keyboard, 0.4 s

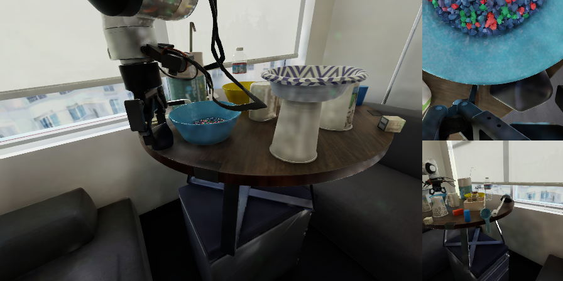R -141 176 369, 3 100 0, -7 0 -100, 88. Camera 196, -3 47 88, 100 7 0

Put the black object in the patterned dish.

> x53
